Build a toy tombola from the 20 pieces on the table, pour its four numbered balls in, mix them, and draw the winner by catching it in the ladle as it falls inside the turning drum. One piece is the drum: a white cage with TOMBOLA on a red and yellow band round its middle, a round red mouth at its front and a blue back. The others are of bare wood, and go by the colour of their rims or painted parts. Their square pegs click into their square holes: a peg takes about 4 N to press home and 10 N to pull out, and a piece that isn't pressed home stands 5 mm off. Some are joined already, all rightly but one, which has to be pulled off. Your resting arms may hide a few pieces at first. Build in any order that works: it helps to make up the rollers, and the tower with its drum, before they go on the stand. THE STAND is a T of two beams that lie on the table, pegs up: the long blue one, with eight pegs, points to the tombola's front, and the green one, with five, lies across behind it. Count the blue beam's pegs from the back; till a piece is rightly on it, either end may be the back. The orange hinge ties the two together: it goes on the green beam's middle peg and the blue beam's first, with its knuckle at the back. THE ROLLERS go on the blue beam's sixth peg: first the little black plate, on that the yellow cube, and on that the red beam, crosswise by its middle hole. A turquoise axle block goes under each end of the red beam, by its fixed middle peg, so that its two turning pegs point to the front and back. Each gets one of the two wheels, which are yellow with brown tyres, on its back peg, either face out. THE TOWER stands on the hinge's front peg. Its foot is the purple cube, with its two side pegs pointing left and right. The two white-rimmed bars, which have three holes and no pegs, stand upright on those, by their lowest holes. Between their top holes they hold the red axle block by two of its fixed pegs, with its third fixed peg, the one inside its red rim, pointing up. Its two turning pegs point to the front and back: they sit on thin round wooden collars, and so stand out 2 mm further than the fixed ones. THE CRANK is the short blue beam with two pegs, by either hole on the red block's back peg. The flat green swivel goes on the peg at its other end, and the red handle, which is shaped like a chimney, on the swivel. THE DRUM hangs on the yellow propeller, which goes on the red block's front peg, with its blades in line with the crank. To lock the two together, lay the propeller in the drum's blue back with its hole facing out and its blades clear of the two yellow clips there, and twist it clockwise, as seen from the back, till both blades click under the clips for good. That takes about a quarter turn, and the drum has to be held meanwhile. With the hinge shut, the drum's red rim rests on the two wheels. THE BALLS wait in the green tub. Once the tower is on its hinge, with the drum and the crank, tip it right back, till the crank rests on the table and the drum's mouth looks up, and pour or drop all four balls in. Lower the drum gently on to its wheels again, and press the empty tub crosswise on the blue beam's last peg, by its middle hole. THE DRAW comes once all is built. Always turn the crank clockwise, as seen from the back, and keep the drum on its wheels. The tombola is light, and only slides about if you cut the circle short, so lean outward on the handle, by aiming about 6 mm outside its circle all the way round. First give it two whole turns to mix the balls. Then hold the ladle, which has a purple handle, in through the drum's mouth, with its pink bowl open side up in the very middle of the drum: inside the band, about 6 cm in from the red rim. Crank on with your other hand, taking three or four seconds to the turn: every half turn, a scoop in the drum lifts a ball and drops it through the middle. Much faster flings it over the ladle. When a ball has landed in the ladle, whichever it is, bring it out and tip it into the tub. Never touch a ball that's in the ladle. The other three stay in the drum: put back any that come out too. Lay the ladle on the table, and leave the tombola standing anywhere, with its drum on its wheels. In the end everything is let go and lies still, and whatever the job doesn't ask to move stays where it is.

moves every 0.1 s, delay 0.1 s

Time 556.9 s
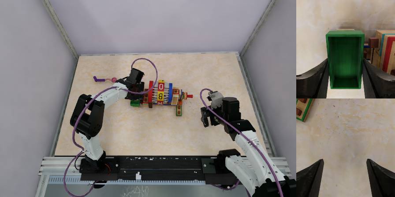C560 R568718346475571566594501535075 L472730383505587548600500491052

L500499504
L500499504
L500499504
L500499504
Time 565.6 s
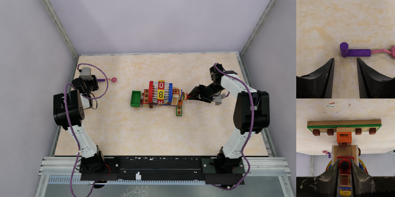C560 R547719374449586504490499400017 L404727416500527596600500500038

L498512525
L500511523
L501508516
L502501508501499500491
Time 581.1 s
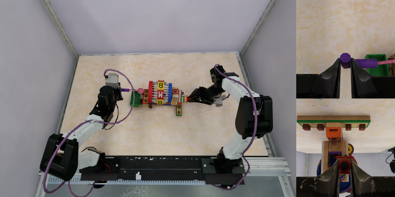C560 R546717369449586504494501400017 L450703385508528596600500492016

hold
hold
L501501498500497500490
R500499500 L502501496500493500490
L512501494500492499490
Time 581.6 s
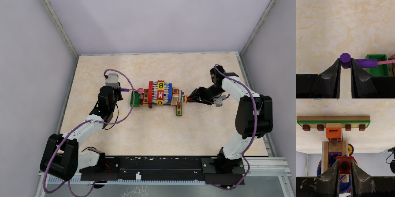C560 R546717369449586504493500400017 L450703385507528596600500493016

L521500493500492499490
L528500494500494499490
L531499496500494499490
L531500497500495499490
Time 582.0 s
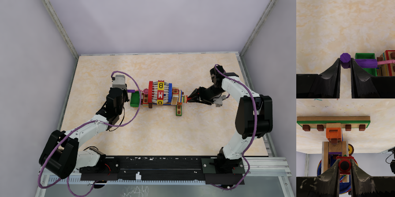C560 R546717369449586504493500400017 L460703382505527596600500495016

L531501498500495499490
R500499501501500500490 L530501498499497500490
L529500498
R500502499500500500490 L521499499500499500490
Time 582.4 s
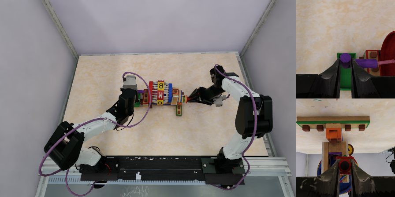C560 R546717368449586503493500400017 L472703382506527596600499494016

R500504497 L513502498499500501490
R500498491498500500490 L503505498
R500492485497500500490 L499503499
R500485484496500500490 L498502499
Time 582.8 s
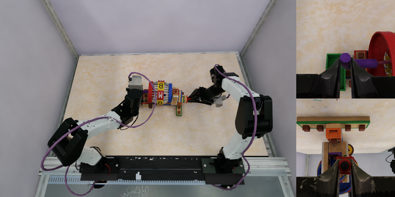C560 R546717368450586503493499400017 L478702381507527596600499493016

R500478484 L497502500
R500473489 L497503499
R498468495 L497503499
R496464502504499503490 L498503499
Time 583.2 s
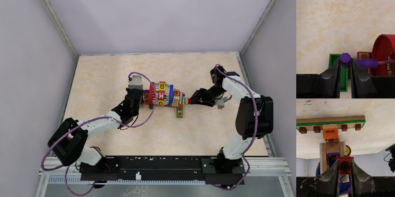C560 R548716365453588497492493401017 L478702381507527596600499493016

R495462508506499505490 L498503499
R494463515508499506490 L498503499
R494464522509499506490 L499503499
R493468528510499506490 L499502499
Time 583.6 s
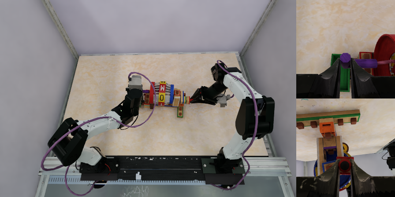C560 R548710364455589494493490401017 L477702381506527596600499494016

R493474532510499507490
R493481534509500507490
R494484536510500507490
R494487539511501508490
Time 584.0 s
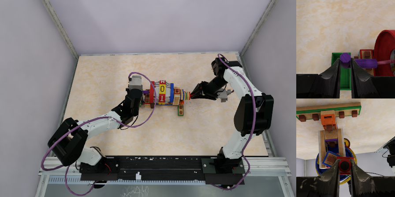C560 R549706369456589493495490401017 L477703381506528596600500494016

R494490541512501508490
R493495539512501508490
R493499537512502508490
R492497531511502508490
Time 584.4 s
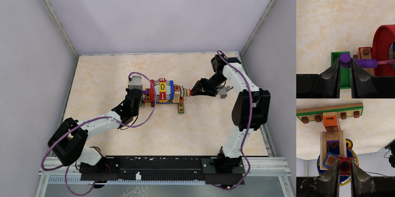C560 R549708373456590493496490401017 L477703381506528596600500494016

R492493529511503508490
R492489528512503508490
R492487528513503508490
R492486528513503508490
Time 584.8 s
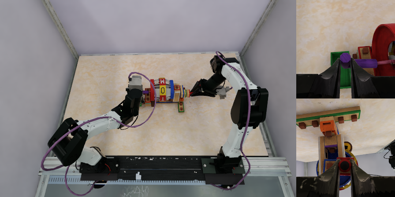C560 R549710373456589491496488401017 L477703381506528596600500494016

R492486527513503508490
R492486528513503508490
R492487527513503508490
R492487524511503508490
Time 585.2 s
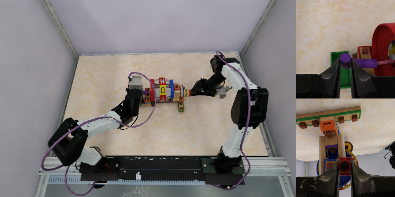C560 R549710375456590493496490401017 L477703381506528596600500494016

R492488520509502507490
R492489514507501506490
R494492510505501504490
R495494506503501504490
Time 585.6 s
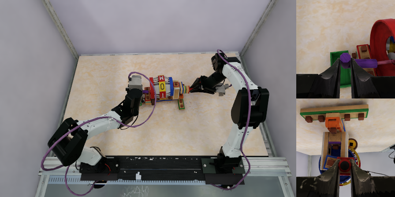C560 R549708379453588499495496400017 L477702381505528596600500495016

R496496504502501503490 L501502499
R497496502 L502502499
R497497501 L502502499
R498498500 L502503499
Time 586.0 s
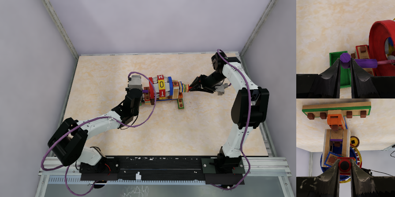C560 R548707380451587502494499400017 L476702381504527596600500496016

L501503499
R500500498 L501503499
R501500498 L501502499
R501501498 L501502499
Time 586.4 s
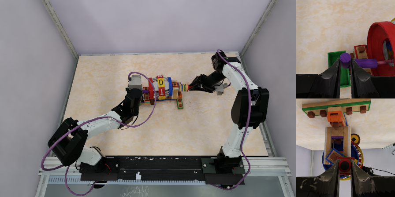C560 R547707381449586502493499400017 L477702381505527596600500495016

R501501498 L500502499
R501501498 L500502499
R502501498 L500502499
R502501498 L500502499
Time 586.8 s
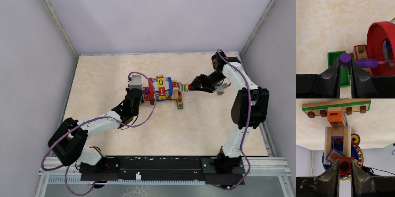C560 R547707381449586502493499400017 L477702381505527596600500495016

R502501498 L500502499
R501501498 L496503501499495500490
R501501498 L492504502499490499490
R501501498 L489504505499486499490
R502501498 L488504508499483499490
R502501498 L486498509500486499490
R502501498 L484493508501490499490
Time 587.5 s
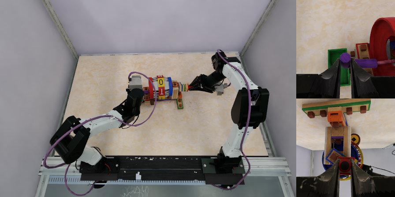C560 R547707381449586502493499400017 L476705382500530595600499500016

R501500498 L482492505502492500490
R501501498 L482492504502493500490
R501500498 L483491504503493500490
R502501498 L484492503503493500490
